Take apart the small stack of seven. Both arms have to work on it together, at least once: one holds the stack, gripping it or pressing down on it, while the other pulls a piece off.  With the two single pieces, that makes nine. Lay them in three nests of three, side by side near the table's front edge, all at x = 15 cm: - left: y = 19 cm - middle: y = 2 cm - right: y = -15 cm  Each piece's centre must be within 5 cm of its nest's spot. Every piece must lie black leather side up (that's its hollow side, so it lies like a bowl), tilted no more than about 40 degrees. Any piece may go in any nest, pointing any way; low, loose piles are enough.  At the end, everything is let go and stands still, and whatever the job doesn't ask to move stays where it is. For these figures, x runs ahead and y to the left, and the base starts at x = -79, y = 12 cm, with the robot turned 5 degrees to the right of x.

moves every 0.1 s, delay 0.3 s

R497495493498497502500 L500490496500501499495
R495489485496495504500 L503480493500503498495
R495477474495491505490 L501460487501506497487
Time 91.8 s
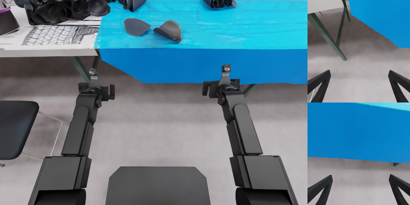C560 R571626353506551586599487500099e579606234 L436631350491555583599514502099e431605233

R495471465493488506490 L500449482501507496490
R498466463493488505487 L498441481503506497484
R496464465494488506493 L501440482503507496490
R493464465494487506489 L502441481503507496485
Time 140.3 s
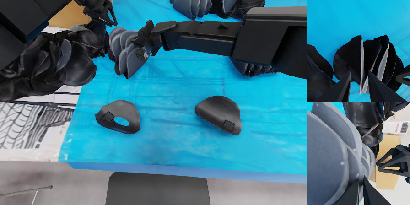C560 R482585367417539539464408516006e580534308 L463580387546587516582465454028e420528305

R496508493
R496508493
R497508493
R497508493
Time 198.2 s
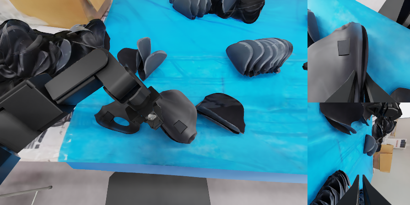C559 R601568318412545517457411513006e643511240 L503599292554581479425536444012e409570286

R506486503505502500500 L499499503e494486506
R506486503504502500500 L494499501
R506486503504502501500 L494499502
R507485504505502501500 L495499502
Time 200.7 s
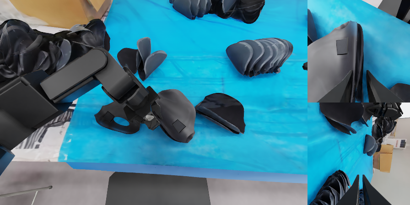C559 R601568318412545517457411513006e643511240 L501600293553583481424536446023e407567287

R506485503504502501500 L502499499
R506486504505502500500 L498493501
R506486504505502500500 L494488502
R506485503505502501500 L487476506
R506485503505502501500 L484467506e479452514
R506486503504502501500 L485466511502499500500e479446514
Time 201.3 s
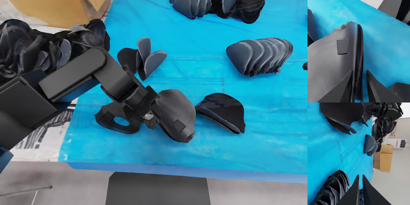C559 R601568318412545517457411513006e643511240 L500599293553582481425536445023e406565287

R506486503504502500500 L486468510501498501500
R506486503504502500500 L493480506498493500500
R506485504505502501500 L496488509497489500500
R506485504505502501500 L495497508495486500500
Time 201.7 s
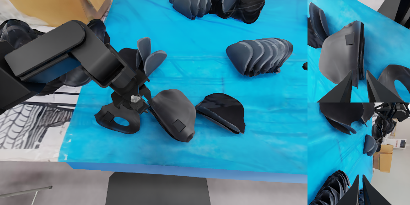C559 R601568318412545517457411513006e643511240 L494584297555582481426536443023e398548291

R506486503505502500500 L497501511495483499500
R506486504505502500500 L496503509493483499500
R506485503504502501500 L496504507493483499500
R506485503504502501500 L497505507493483499500
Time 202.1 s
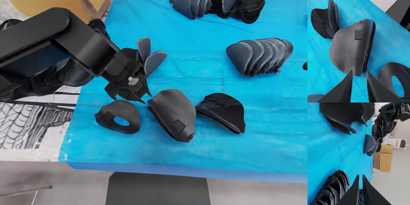C559 R601568318412545517457411513006e643511240 L493581302558581489438534429023e394542290

R506486504505502500500 L497506504492484498500
R506486504505502500500 L498508503492484498500
R506485503505502501500 L498508503492483498500
R506485503505502501500 L498506503492483498500
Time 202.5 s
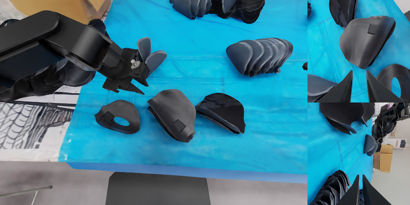C559 R601568318412545517457411513006e643511240 L491579308562579499460530413023e390541287

R506486503504502501500 L498506502492484498500
R506486503504502500500 L499505504492484498500
R506486503504502500500 L499504504492483497500
R506485503505502501500 L499504505493483497500
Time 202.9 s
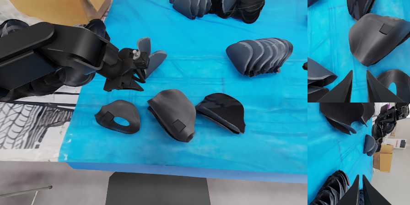C559 R601568318412545517457411513006e643511240 L490581313562578508485522404023e388543284

R506485504505502501500 L498504504493484497500
R506486503505502501500 L500504504493484497500
R506486503504502500500 L500504504493483498500
R506486503504502500500 L500504503492484497500
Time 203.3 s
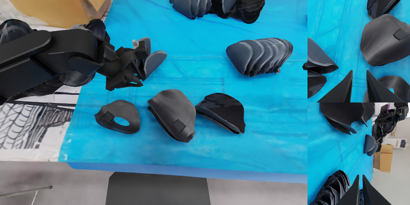C559 R601568318412545517457411513006e643511240 L488582318561577518511514402023e386545281

R506485504505502501500 L502503503493485496500
R506485504505502501500 L502504505493484497500
R506486503505502500500 L505504503493484497500
R506486503504502500500 L506503503493485496500
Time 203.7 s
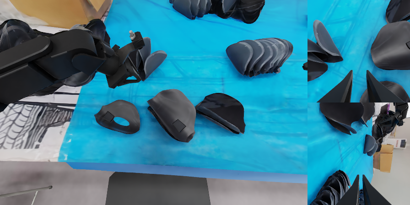C559 R601568318412545517457411513006e643511240 L485582323555578528541504409023e387548279

R506485503504502501500 L505503503493485496500
R506485504505502501500 L504503505493484497500e513521501
R506485504505502500500 L505503504493484497500e515522503
R506486503505502500500 L507505505495485495500
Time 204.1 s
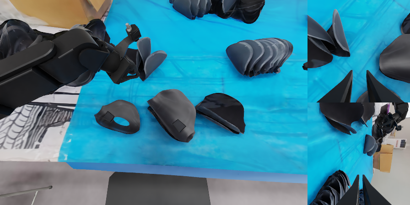C559 R601568318412545517457411513006e643511240 L484583327550579535560497420023e388552280

R506485503505502501500 L504506507498485496500
R506485503505502501500 L501511511502486497500
R507485503504502501500 L502514512505488498500
R507486503504502500500 L499520515507487499500
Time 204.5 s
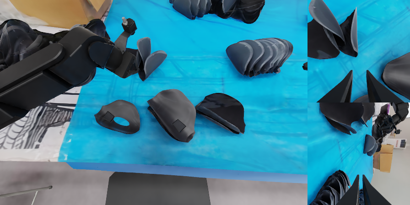C559 R601568318412545517457411513006e643511240 L482583333541580544580491441023e393558281

R506486504505502500500 L500523515508489499500
R506485504505502501500 L501524507503493500500
R506485503505502501500 L499522506501494500500
R506486503505502500500 L499517509504493500500
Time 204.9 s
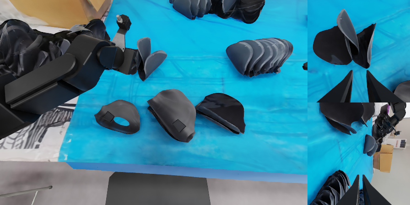C559 R601568318412545517457411513006e643511240 L481583340535572561589496454023e396562281

R506486503504502500500 L499519508503493500500
R506485503504502501500 L502520502500496500500
R506485504505502501500 L501518502500497500500
R506486504505502500500 L501516503500496500500
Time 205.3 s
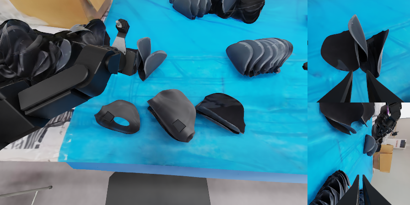C559 R601568318412545517457411513006e643511240 L479586345529565570593500462023e398565280

R506486503504502500500 L501517503500496500500
R506485503504502501500 L503516502501497499500
R506485504505502501500 L501516501500497500500
R506485504505502500500 L501516500499497500500
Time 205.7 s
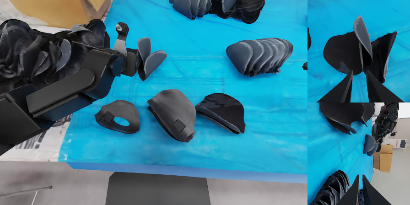C559 R601568318412545517457411513006e643511240 L478588348525562574594501467023e400568280

R506485503505502500500 L503513499
R506485504505502501500 L503513497
R506485504505502501500 L502512497
R506485503505502501500 L502512497
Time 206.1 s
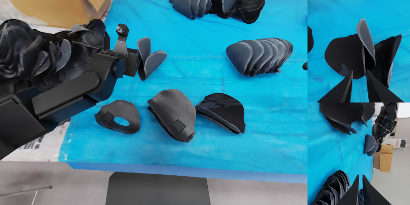C559 R601568318412545517457411513006e643511240 L478590349523559577595502470023e401569279

R506486503505502500500 L502512497
R506486503504502500500 L502512496
R506485503504502501500 L502512496
R506485504505502501500 L502512497
R506486504505502500500 L503511497
R506486503505502500500 L503511497
R506485503505502501500 L503511497
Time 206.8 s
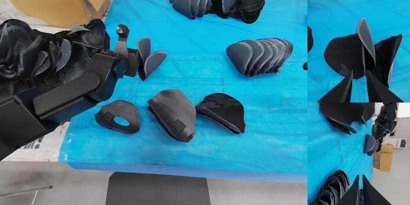C559 R601568318412545518457411513006e643511240 L478590349523559577595502470023e401569279

R506485503504502501500 L503511497
R506486503504502501500 L503511497
R506486503505502500500 L502509497
R506486503505502500500 L502507498
R506485503504502501500 L501506498
R507485503504502501500 L501505499
R507486504505502500500 L501505499
R506486504505502500500 L501505499
R506485504505502501500 L501505499
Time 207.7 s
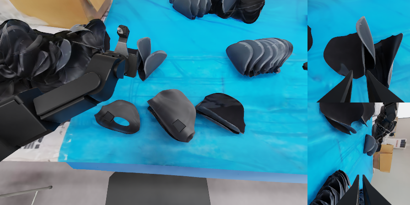C559 R601568318412545518457411513006e643511240 L478591349523560577596502470023e401570279

R506485503504502501500 L501505499
R506486503504502501500 L501504499
R506486503505502500500 L501504498
R506486504505502500500 L501502499
R506485503504502501500
R506485503504502501500
R506486504505502501500
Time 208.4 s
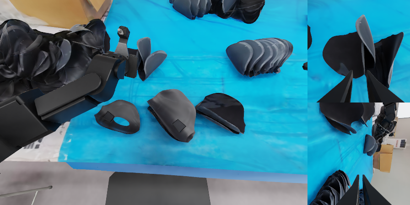C559 R601568318412545518457411513006e643511240 L478591349522560577596502471023e402570279

R506486504505502500500
R506486503504502500500 L502503501501500499500
R506485503504502501500 L504506503502501498500
R506485504505502501500 L504509504502501498500
R506485504505502500500 L503509506502500498500
R506486504505502500500 L502508510
R506485504505502501500 L503509512
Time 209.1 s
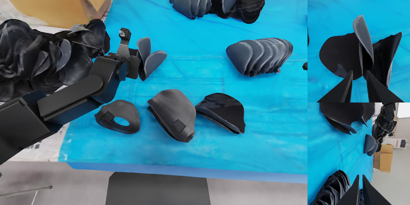C559 R601568318412545518457411513006e643511240 L479593350524559577595501470023e403571279

R506485503505502501500 L502509513
R506486503505502501500 L501507513
R506486503504502500500 L500504512
R506486503504502500500 L499500509
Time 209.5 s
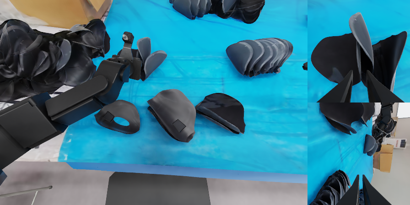C559 R601568318412545518457411513006e643511240 L481597353525557578595500469023e405573279

R506485503504502501500 L500498508
R506485504505502501500 L500498509
R506485504505502500500 L501499510
R506486503505502500500 L500499510
